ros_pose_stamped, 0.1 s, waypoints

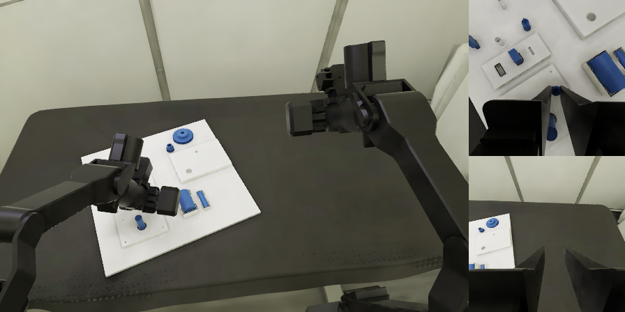R 347 -253 271, 76 -1 -65, -1 -100 0, 24. L 343 142 53, 42 -13 -90, -30 -95 0, 10. Camera -119 0 707, 66 -10 -75, -15 -99 0
right_pose: {position: {x: 0.3470, y: -0.2527, z: 0.2713}, orientation: {x: 0.908, y: -0.004, z: 0.418, w: 0.001}}
right_gripper: {position: 0.0239}
left_pose: {position: {x: 0.3426, y: 0.1424, z: 0.0528}, orientation: {x: 0.963, y: -0.149, z: 0.222, w: 0.033}}
left_gripper: {position: 0.0101}

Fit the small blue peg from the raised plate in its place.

right_pose: {position: {x: 0.3469, y: -0.2531, z: 0.2716}, orientation: {x: 0.911, y: -0.003, z: 0.412, w: 0.000}}
right_gripper: {position: 0.0232}
left_pose: {position: {x: 0.3426, y: 0.1425, z: 0.0510}, orientation: {x: 0.964, y: -0.147, z: 0.221, w: 0.033}}
left_gripper: {position: 0.0066}
